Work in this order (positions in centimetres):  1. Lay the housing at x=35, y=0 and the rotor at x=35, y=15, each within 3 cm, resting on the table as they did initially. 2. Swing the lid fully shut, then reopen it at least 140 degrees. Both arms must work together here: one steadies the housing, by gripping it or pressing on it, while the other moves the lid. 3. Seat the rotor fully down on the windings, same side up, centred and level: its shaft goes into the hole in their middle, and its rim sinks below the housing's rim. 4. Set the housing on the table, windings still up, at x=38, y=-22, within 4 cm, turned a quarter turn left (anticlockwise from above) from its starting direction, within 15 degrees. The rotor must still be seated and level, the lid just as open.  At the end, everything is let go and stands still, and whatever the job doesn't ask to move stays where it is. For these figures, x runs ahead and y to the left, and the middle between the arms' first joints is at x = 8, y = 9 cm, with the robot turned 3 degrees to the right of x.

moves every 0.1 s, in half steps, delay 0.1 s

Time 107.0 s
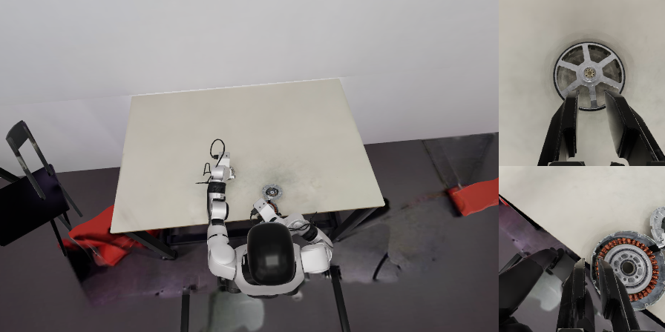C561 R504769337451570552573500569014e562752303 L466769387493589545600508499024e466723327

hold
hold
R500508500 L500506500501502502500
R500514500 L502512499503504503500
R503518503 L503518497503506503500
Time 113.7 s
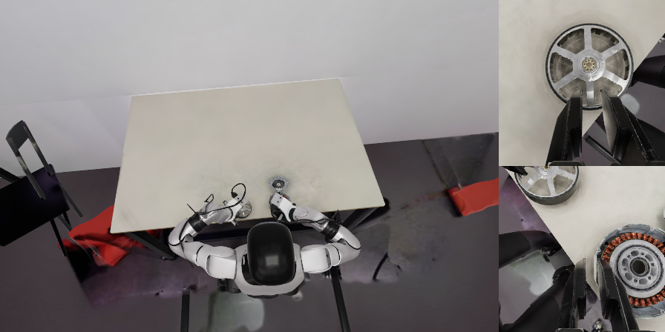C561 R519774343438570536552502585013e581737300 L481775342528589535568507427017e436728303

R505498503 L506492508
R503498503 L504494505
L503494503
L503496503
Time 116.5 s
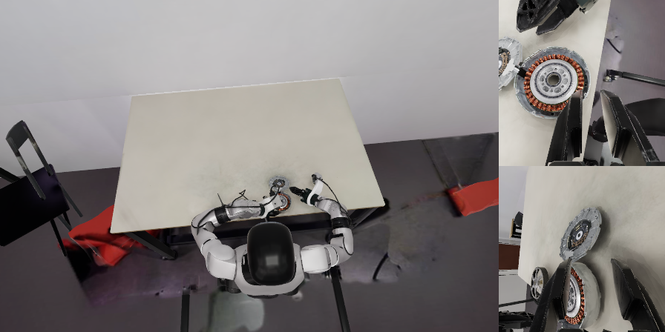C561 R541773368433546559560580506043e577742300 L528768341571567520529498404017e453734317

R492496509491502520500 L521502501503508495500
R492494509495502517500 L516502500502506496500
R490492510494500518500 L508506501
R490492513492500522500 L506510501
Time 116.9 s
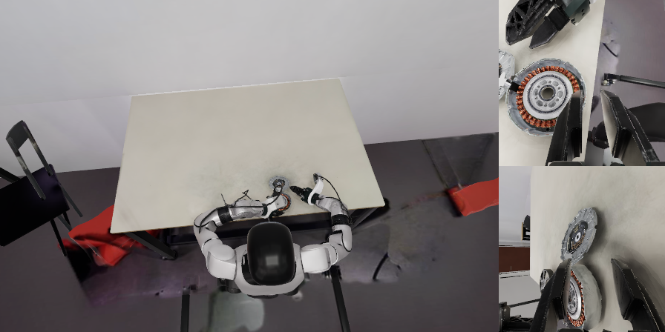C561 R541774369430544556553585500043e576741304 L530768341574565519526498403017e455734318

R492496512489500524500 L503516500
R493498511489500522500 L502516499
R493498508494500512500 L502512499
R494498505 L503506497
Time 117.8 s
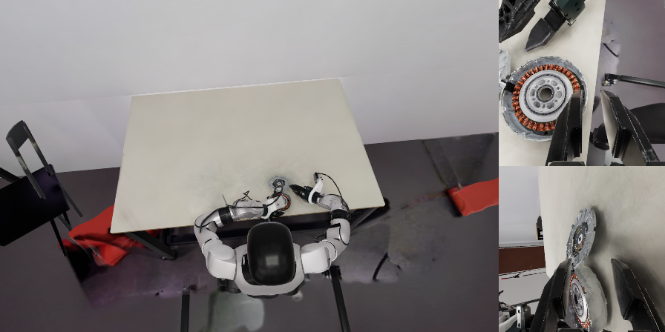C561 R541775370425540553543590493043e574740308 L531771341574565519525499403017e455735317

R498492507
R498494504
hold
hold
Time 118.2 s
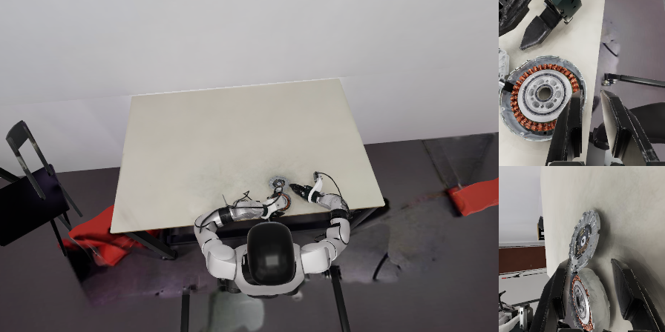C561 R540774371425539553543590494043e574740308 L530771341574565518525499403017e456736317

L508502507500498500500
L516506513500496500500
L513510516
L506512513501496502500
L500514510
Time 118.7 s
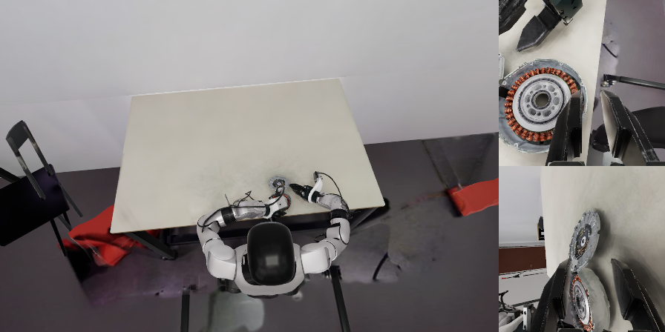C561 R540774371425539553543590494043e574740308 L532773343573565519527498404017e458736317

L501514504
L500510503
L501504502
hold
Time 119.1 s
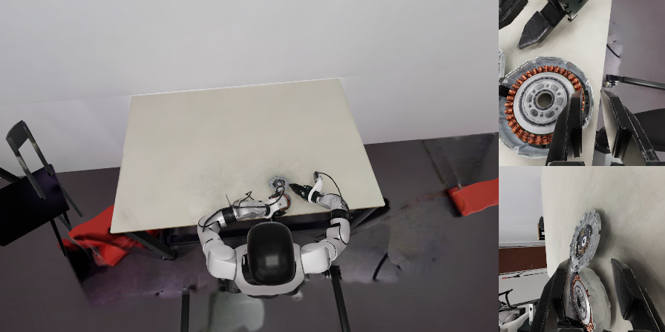C561 R540774371425539553543590494043e574740308 L533774343574565520527499404017e458737317

hold
R485500507501498502500 L497504500501500502483
R472502513 L497502500501500502483
R467502516503496497500 L499502498501500502495
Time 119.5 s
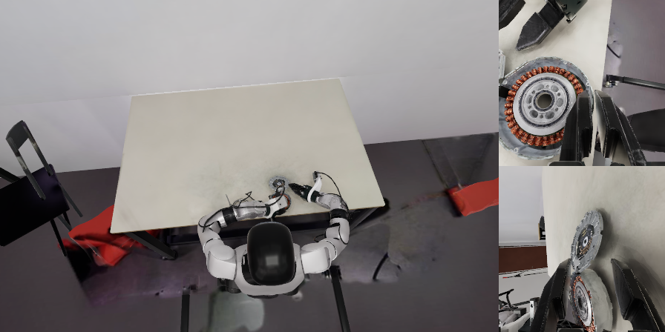C561 R537773372424537553541591495043e573740309 L533774343574565520527499404004e458737317

R471506516504494492500
R480500516511490486500
R486498514519488482500
R492490512526484479500
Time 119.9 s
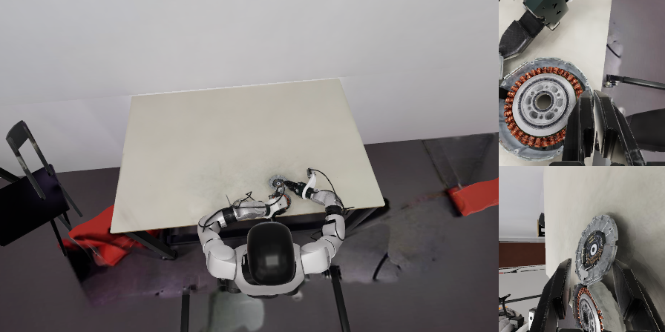C561 R533773375423538552546589502043e571740312 L533774343573565520527499404004e458737317

R493482511534482475500
R493480508537480475500
R494480505537478475500
R494482499537478475500
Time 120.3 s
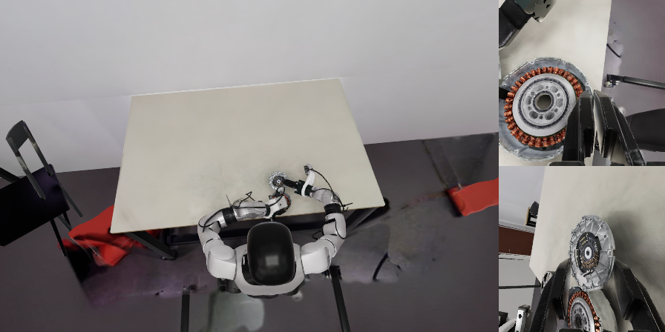C561 R533770376423538551555580525043e572739312 L533774343573565520527499404004e458737317

R496482498537478475500
R495480497537478475500
R495482494535478477500
R497482490535476477500
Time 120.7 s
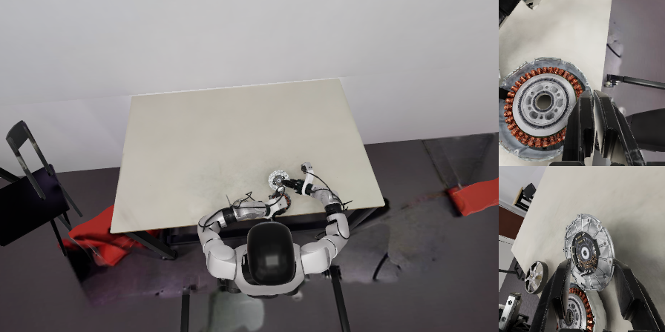C561 R532767375422538549560566544043e574737311 L533774343573565520527500404004e458737317

R497482490536476478500
R497482487538476477500
R497482484538476477500
R499480483538476480500
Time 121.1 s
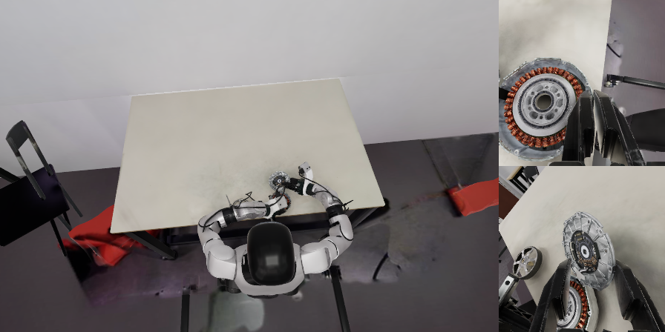C561 R532764373420538546560545567043e577736309 L533774343573565520527500404004e458737317

R499482483538476480500
R500484482538476480500
R502484480538474480500
R504486479538474480500
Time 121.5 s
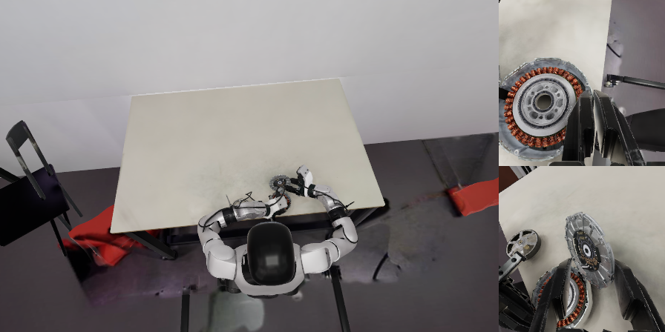C561 R532761369417537542552523582043e580735306 L533774343573565520527500404004e458737317

R506490479538474480500
R510492477538474480500
R510492477539474481500
R508498475530480486500e505508481 L498500501500500500514
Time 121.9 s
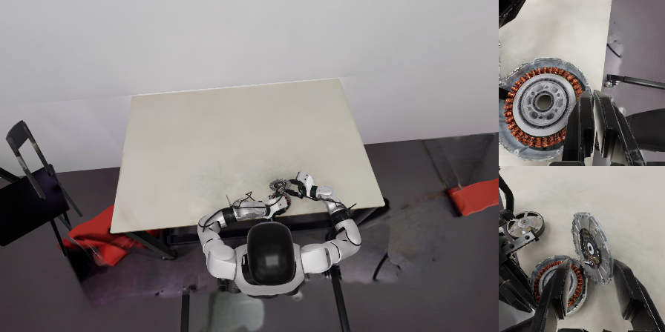C561 R533759365415537537540500592043e582734303 L533774343573565520527500404004e458737317

R507504477522486490500 L498500501500498500511
R509504482518490491500 L500500503500498500507
R509506482516492492500 L498500504
R508508481516492492500 L498480504
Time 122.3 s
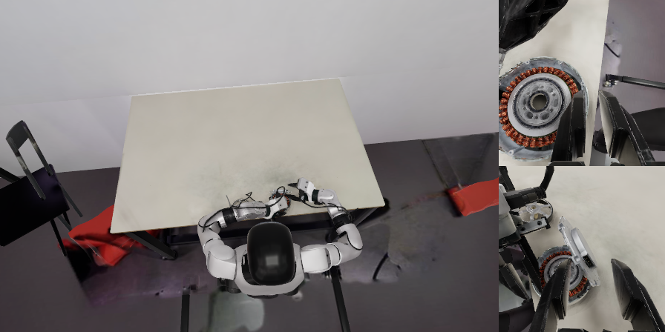C561 R534760360414537534533489594043e582735300 L533774343574565520527499404014e458737317

R508508481516492492500 L498462504
R507508487512494493500 L488464489
R509512492509496495500 L485470476501504494500
R509514495506498495506 L478482466502504493500
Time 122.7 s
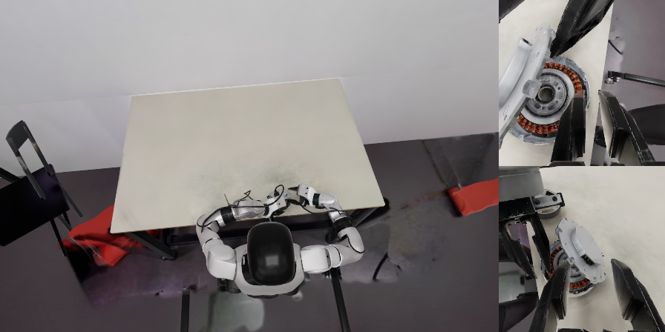C561 R534762357413537533528483594043e583736297 L530772343571567521529500404014e456736317

R512518496506498495506 L478486464502504493500
R512520496506500495505 L493498475501504492500
R509522495506500495500 L507508489501504492500
R509522495506500495500 L514520499502504493500
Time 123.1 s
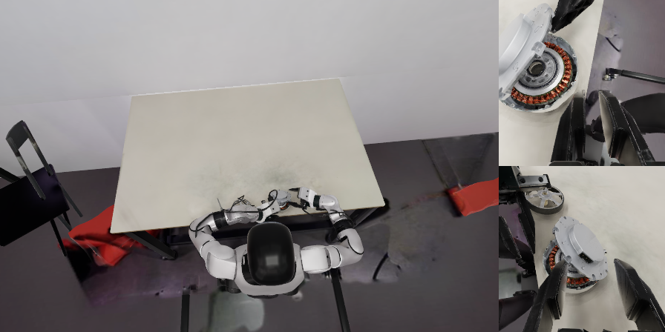C561 R535764356413536532527480594050e582737296 L525773338572567521529499404014e451736313

R510520497506500495500 L510528502
R511522494503500495505 L512518511
R511522494503498495505 L514504520
R517524496502498496511 L513494516
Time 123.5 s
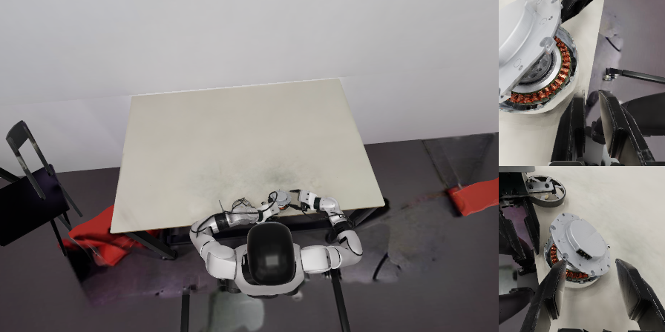C561 R536767355413537533526476594054e582738296 L525779339572567520529498404014e452738313

R528524500502500496509 L510490510
R543518499494508499511 L511488501503502495500
R550512495487514503507 L511488501503502495500
R549502494480520504500 L511488501503504495500
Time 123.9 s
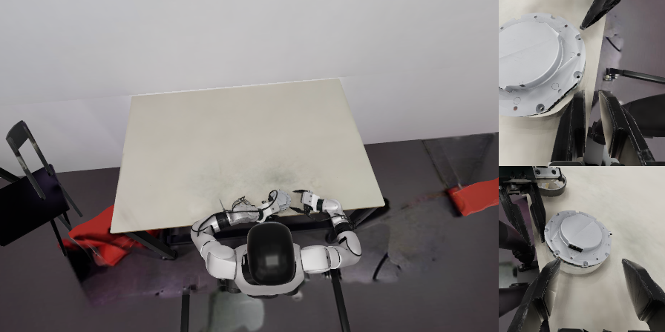C561 R540770354414537534527478594067e582738295 L525779340572567520529498404014e452738313

R545500495473524501500 L511488501503504495500
R529494497470524498500 L510488502
R514488501470526498500 L505492503
R480488504477520498500 L504494502
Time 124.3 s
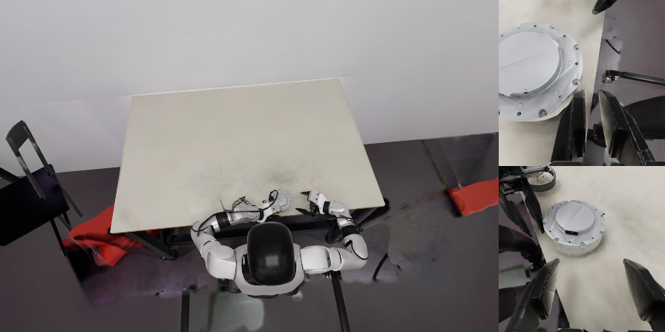C561 R547769353419544539541494591069e585734292 L526778340573565520528499404014e452738313

R450492505486514499500 L503496500
R458498503493506498500
R462502500495506497500
R463502502495506497500
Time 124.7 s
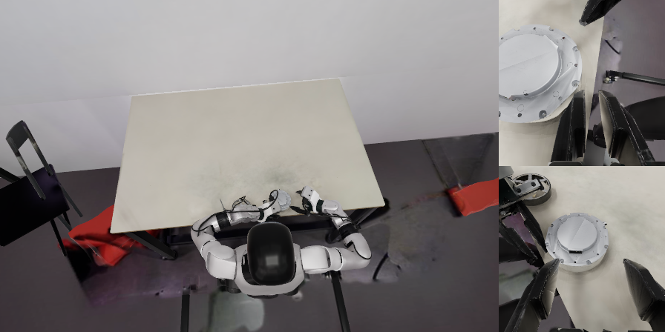C561 R540767354422546541546499589069e586732292 L527778340573565520527499404014e453738313

R458498503496506495500
R473502501496504495500
R480502501
R481502502496504498500
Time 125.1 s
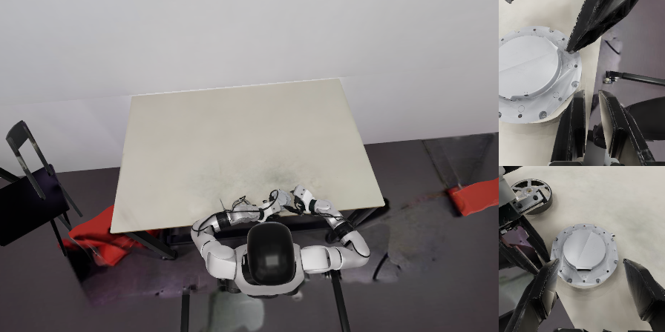C561 R533767354423549542548500588069e586733293 L527777340573565520527499404014e453738313

R480502501
R483502501
R486502501
R487500503499502498500
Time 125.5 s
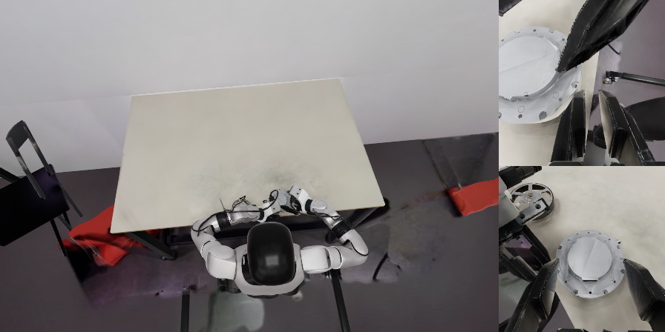C561 R530767354424549542549501587069e585734295 L527777340573565520527499404014e453738313

R486502501
R488502502499504498500
R494502502
hold
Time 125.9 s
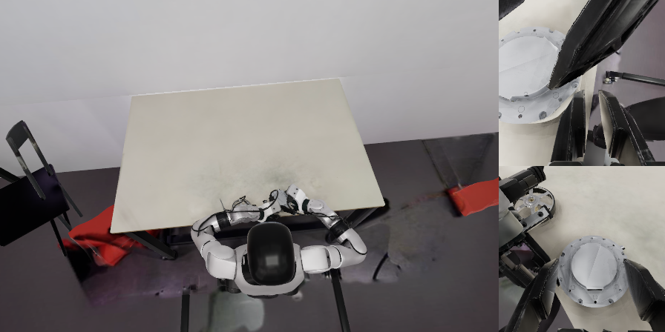C561 R527767354424550543550502587069e584734296 L527777340573565520527499404014e453738313

hold
hold
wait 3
R496512508500496497500
R490522513500490497500
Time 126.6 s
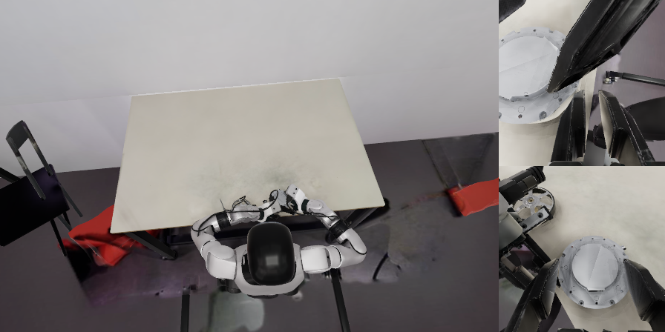C561 R527767354425550543550502586069e584735296 L527777340573565520527499404014e453738313

R495532509500492497495
R503534503500496497495
R503522500 L500500503
R503512500
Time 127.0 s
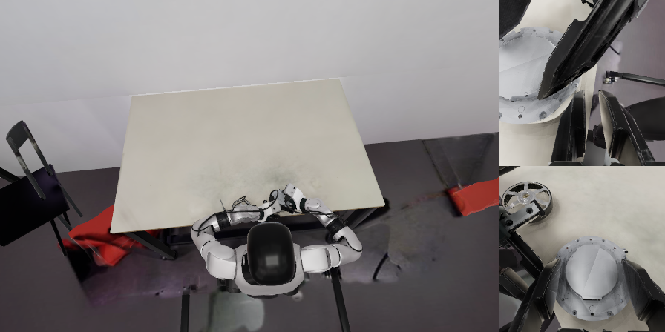C561 R526771356424550541548501588065e582737298 L527777340573565520527499404014e453738313

R503506497499500498475 L501502504
R502504499500500500475 L499502506
R502504499500500500483 L499502506
R502504499500500500483 L498500504
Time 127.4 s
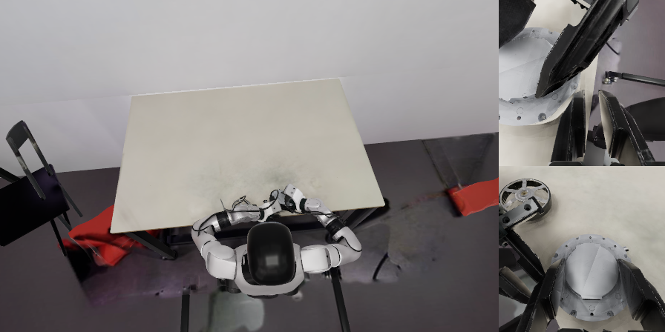C561 R526771356424550541548501588057e582737298 L527777340574565520527499404014e453738314

R500496500483500498483 L498500504
R501490502468500498490 L498500504
R501488502455500498490 L498502504
R501486502453500499490 L497502503
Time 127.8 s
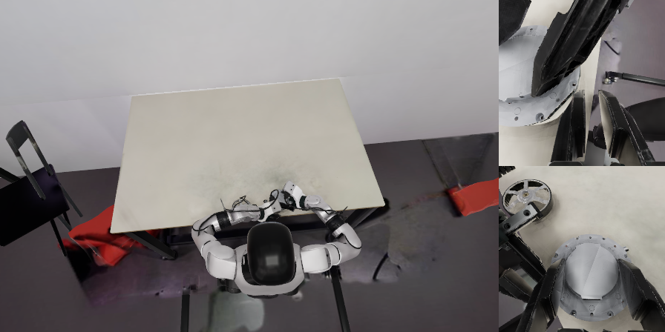C561 R526770357424555534547509588057e581736302 L527777340574565520527499404014e453738314

R503488503453502499490
R503488503452502501490
R503488503452502501490
R503490503450502499490
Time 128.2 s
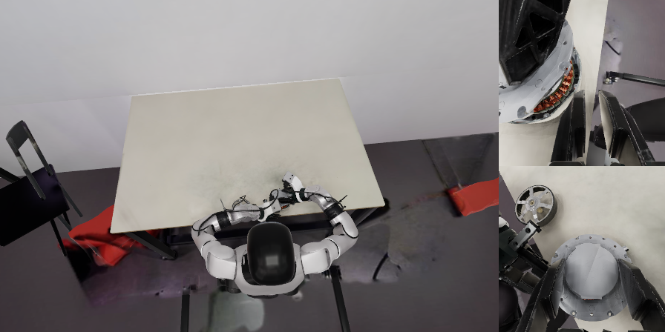C561 R526767359425564516547534582057e577730312 L527777341574565520527499404014e453738314

R501490504450502499490
R502490506450502499490
R504494502467502501490 L497488490500494500500
R505500496483502501490 L495474481500490500500
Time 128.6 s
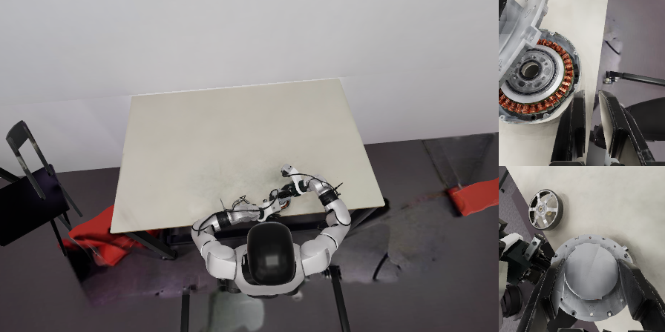C561 R526765360426567502548551572057e573726320 L527777341573565521528500404014e453738314

R502500496494500499490 L496460483497492500500
L500456487
L524472514
L546488535
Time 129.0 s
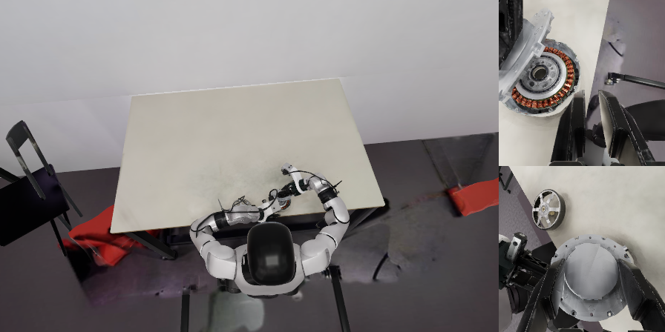C561 R526765360425566499547554569057e572725321 L527770340572565524531500405014e453737315

L539502535
L512512521
L501514507
L503514500
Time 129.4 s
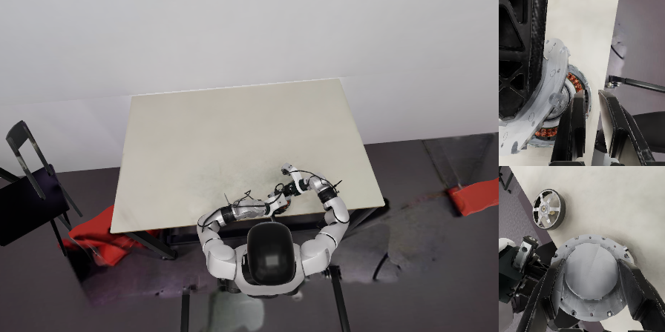C561 R526765360425567499547555569057e572725321 L532771345572565524532499405014e458736318

L503516500
R499504496511500501490 L502520499
R499508493524500501490 L503520497
R500508490532500502490 L502514496
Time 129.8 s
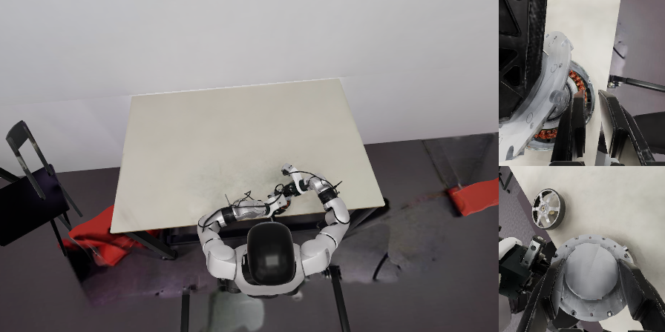C561 R526766359425566502547551572057e573727319 L532773345572565524532500405014e458737317

R497506490532500502490 L502508496
R497504493523500502490 L499508496
R497500497511500501490 L499506496
R499500498503500500514 L500506497498500501486
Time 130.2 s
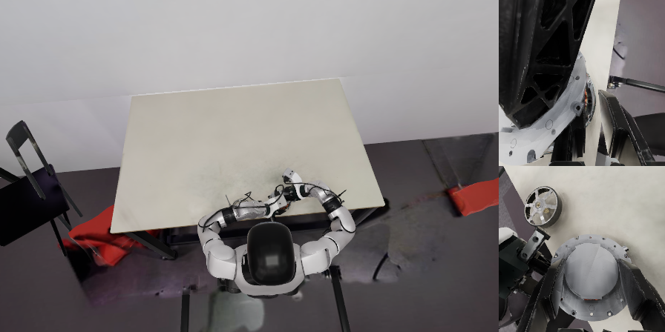C561 R526767358425565511547541579057e577730314 L532774345572565524532500405014e458737317

R499500498500500500510 L499506498498500501486
R497500500501500502506 L499504498
R497496503
R497496503
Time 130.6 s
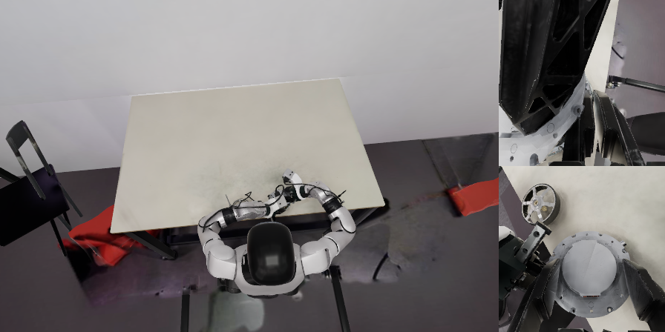C561 R526768358425566512548540578066e577730314 L533774344573565523531499405004e458737317

R498496501
R525490503508502504500
R553486506513502507500
R562486504524504511500
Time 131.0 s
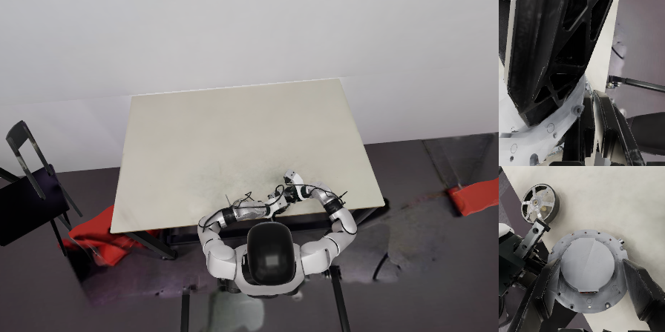C561 R529767357424564514547539579066e579730312 L533774344573565523531499405004e458737317

R560488508533506512500
R556488509539508513500
R552482510541506516500
R552484510540506514500
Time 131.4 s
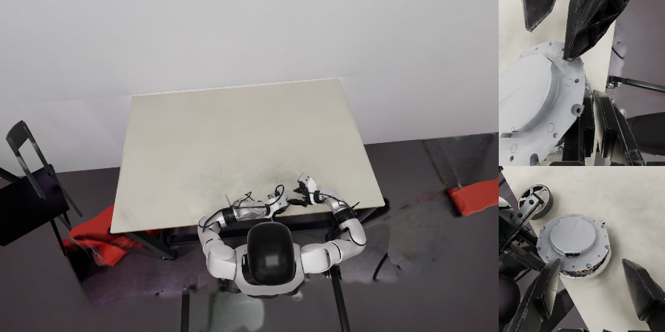C561 R540766357419552528548530582066e584730301 L533774345573565523531499405004e458737317

R550486511536506509500
R542486510531504506500
R527500504527498501500
R514510499523494497500
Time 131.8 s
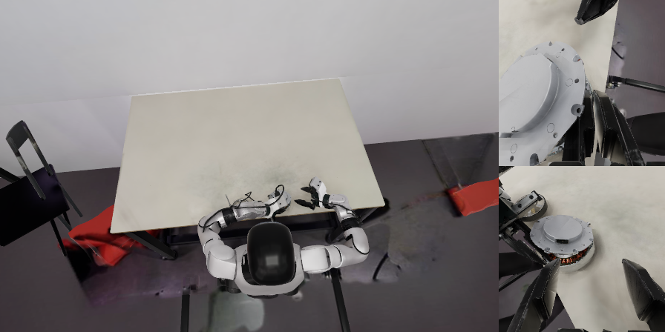C561 R546765358417540539549517585066e585732296 L533774344573565523531499405004e458737317

R508518494521494494500
R508514494515494493500
R503514495511496494500
R500516497511496494500
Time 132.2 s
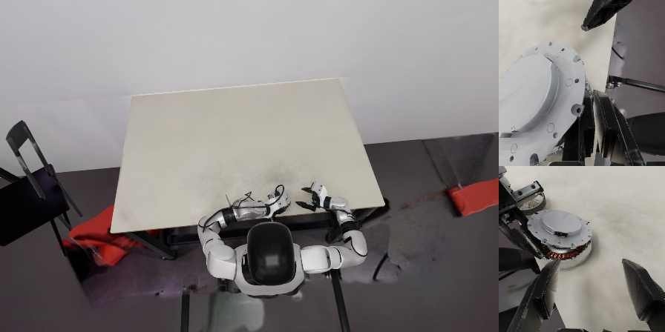C561 R547766358417538541546507588066e584735295 L533774344573565523531499405004e458737317

R496518495511494494500
R496518495509496495500
R501514494503498495500
R502510496
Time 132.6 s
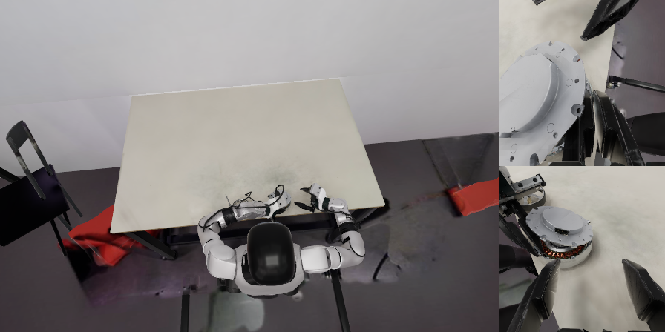C561 R546768358416536541545502589066e583736295 L533774344573565523531499405004e458737317

R505510496
R503508495
R503508495
R502506496
R503504497
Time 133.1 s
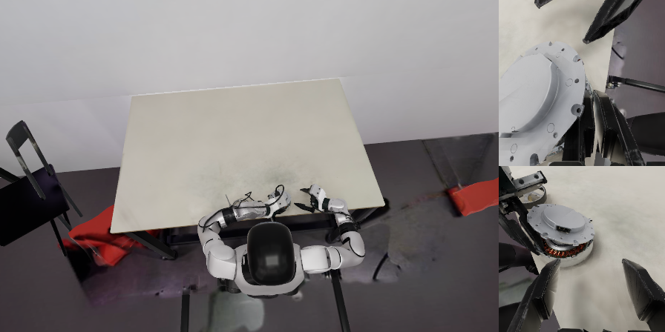C561 R546768357416537541544502590066e583736295 L533774344573565523531499405004e458737317

R502504499
hold
hold
hold
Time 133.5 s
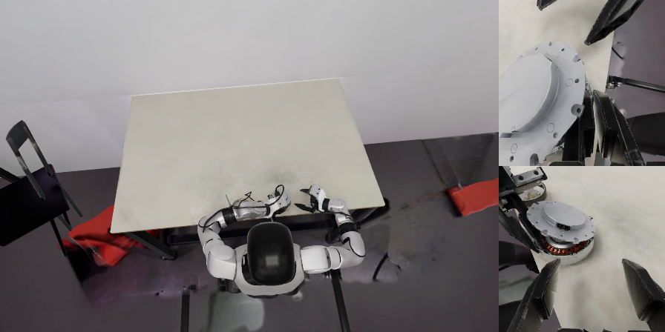C561 R546769357417538540544502590066e583737295 L533774344573565523531499405004e458737317

hold
R483502504501494502500
R465504505501490502500
R458498508500488500500
R459492507499490498500
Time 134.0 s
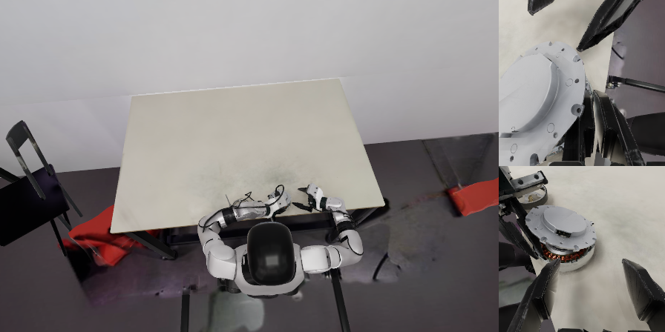C561 R543769358415537538541501591066e582737297 L533774344573565523531499405004e458737317

R464474516497494500488
R468460524496498501488
R471456537491502505486
R471458544486506509491
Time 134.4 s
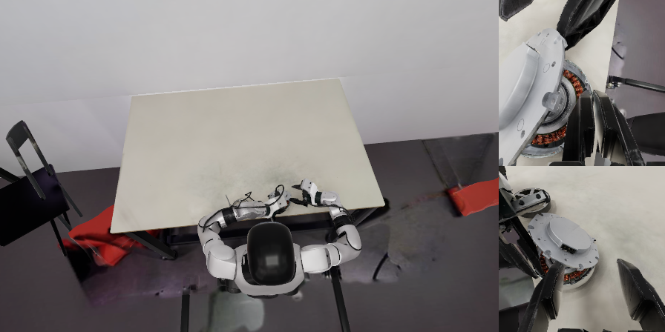C561 R537765362414539534537501593053e581736301 L533774345573565523531499405004e458737317

R476478543476514512494
R475482546473520517500 L505500493
R477492542468524521500 L508500488
R481510534461524519500 L507500489
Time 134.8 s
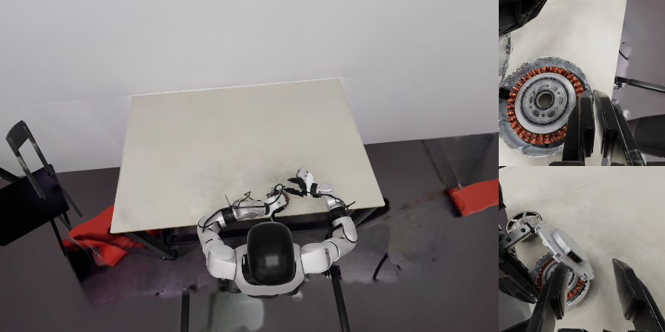C561 R533761369415538536544515588046e578735307 L532774346572565527534501406004e458737317

R486516527461526519500 L505500491
R489514524462526520500 L505500491
R492514519462526520500 L505502491
R494510521465526521500 L505500491
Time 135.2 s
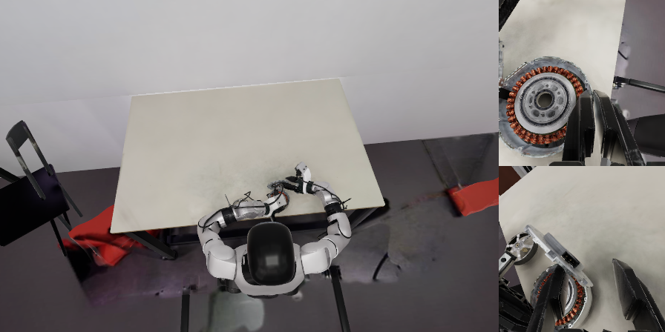C561 R531765374418539541556541572046e574736312 L532774346572565526533501406004e458737317

R495512517465524521500 L505500491
R497512515465524523500 L505502491
R499514511465526523500 L505500491
R499516508465526523500 L504500492
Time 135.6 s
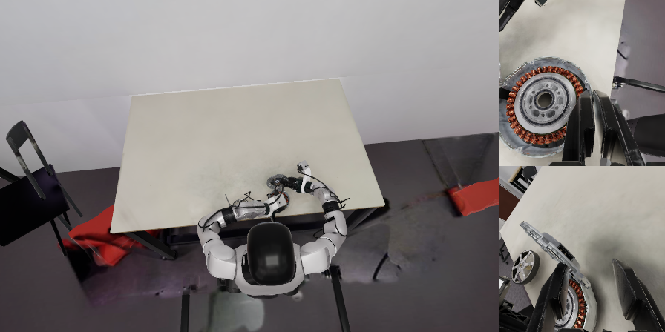C561 R531768377420540545560559555046e572737313 L532774346572565526533501406004e458737317

R499514506468524524500 L504500492
R501516502469522522500 L504500492
R510512497478516518500 L504500492
R515508493486510511500 L504502492
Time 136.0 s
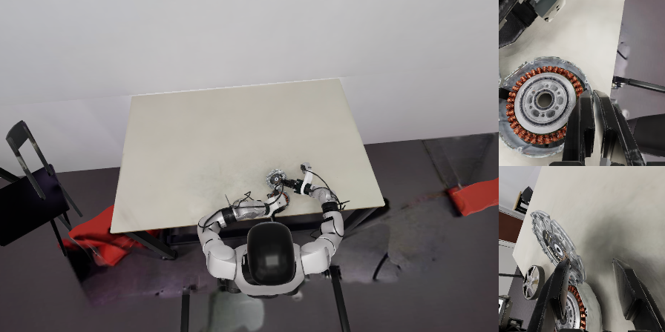C561 R532772377423540550559574533046e570739314 L532774346572565526533501406004e458737317

R511504494492504506500 L504500492
R509498495 L503500495
R509496495501500504500 L503500495
R511496494504498502500 L503500495
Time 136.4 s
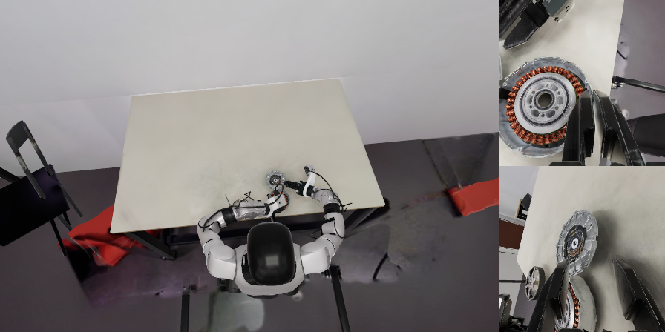C561 R536774376424540551558577527045e571739313 L532774346572565525533501406004e458737317

R509496495 L503500495
R507494497506496501500 L503500495
R506500495 L503500495
R505502496 L502500496
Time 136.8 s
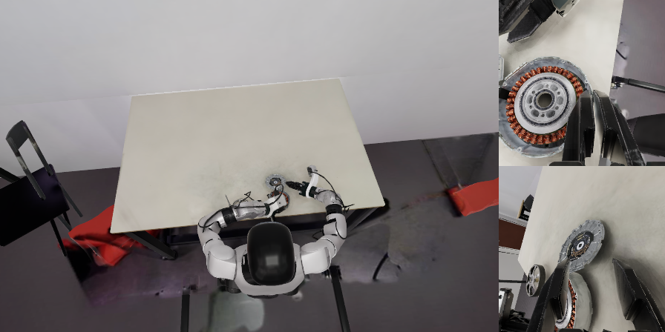C561 R538773375423538552557577529046e572739312 L532774346572565525533500406004e458737317

L503500495
L502500496
R496498498 L502500496
R496498498 L502500496
